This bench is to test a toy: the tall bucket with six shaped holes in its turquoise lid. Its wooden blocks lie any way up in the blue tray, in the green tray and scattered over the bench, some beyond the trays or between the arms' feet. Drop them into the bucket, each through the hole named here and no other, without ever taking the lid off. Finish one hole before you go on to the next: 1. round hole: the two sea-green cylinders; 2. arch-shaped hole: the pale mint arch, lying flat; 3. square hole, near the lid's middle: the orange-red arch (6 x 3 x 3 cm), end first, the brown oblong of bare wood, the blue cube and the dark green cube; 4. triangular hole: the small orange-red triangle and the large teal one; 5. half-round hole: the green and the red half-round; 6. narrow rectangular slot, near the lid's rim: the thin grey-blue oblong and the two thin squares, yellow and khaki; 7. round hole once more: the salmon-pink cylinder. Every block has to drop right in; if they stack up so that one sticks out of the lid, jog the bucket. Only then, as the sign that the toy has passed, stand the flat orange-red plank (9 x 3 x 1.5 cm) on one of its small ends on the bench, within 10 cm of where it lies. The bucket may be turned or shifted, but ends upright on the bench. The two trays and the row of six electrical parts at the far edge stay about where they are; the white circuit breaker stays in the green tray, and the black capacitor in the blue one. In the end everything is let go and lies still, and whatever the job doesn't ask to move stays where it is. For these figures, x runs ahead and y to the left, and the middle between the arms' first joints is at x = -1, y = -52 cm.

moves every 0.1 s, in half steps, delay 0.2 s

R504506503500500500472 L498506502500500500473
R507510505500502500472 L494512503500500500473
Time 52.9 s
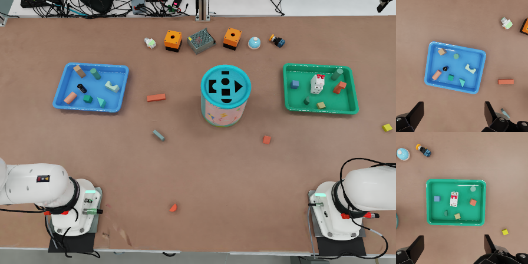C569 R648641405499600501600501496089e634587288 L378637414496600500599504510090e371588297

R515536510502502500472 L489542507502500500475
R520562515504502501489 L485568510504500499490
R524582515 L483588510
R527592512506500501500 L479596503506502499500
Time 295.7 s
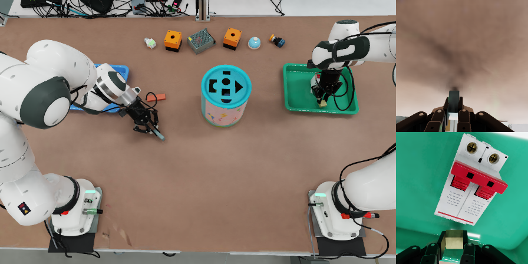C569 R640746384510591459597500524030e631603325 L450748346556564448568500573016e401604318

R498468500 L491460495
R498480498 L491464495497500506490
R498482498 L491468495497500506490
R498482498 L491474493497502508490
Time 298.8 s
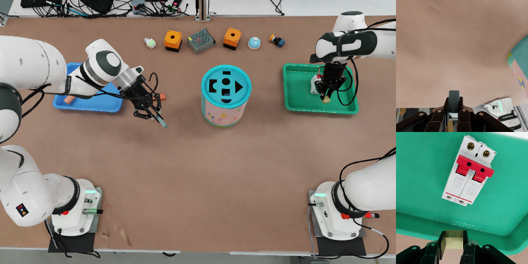C569 R639738385510590458597501525030e631600321 L458719351556567451578478559015e387592304

L555454538546534476490
L555456538546534476490
L553456538545536478490
L553456538545536478490
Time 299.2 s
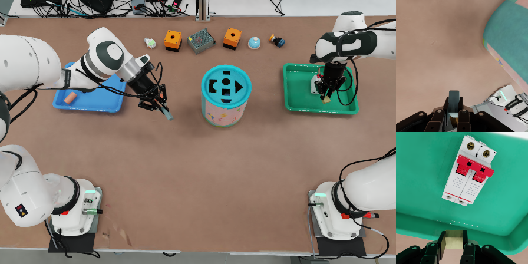C569 R639738385510590458597501525030e631600321 L465709356557569456582458540015e384590300

L555458540545536478490
L555460540545536478490
L555462538545536478490
L555464538545536480490
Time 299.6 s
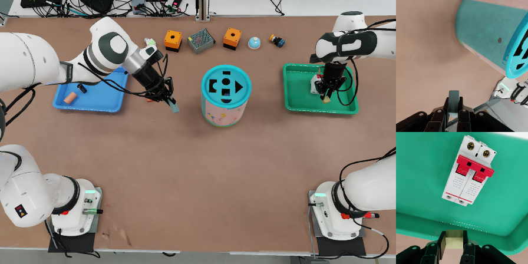C569 R639738385510590458597501525030e631600321 L472701361558571460581443515015e384590299

L557464538547536480490
L557466538547536480490
L559466538547536482490
L559468538545536482490
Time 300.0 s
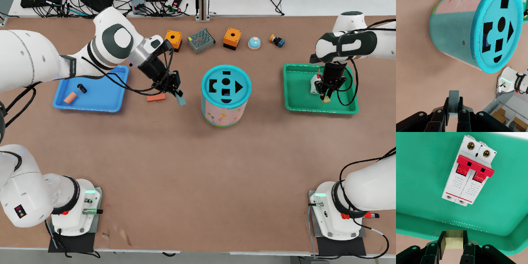C569 R639738385510590458597501525030e631600321 L480694366559573465575434489015e384590298

L561470541545538482490
L561472543547538484490
L564478547546538486490
L568482548546538486490
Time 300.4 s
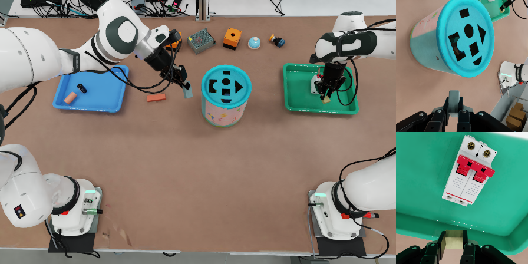C569 R639738385510590458597501525030e631600321 L487687370560574471564433462015e385590298

L572486550546538486490
L576490553546538488490
L577494555546538488490
L581494555546538490490
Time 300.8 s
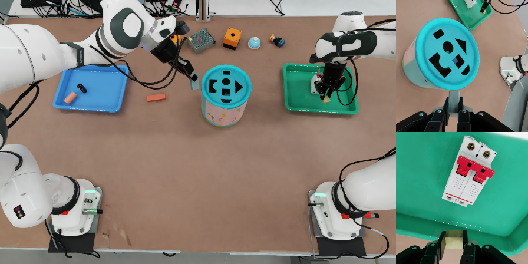C569 R639738385510590458597501525030e631600321 L494680374562575476549439438015e387590298

L583498558546538490490
L587500560546538490490
L590504563546540490490
L594510563548540490490
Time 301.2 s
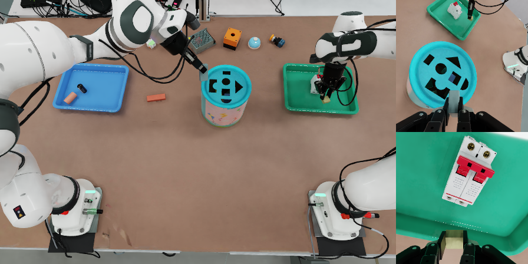C569 R639738385510590458597501525030e631600321 L503675380562576481533453418015e392592300

L600524568547538492490
L602536568547538492490
L594558563543536494490
L585574558539534493490
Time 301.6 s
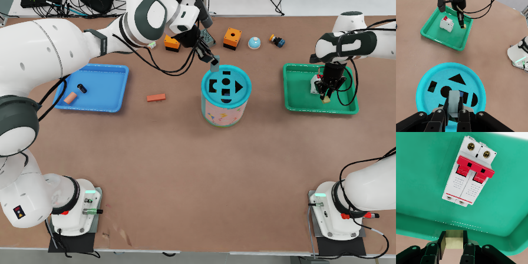C569 R639738385510590458597501525030e631600321 L513673387563576487515472405015e398596304

L566584549533528494490
L551584539527524496490
L538572531519518495490
L531562524515514494490e519532537
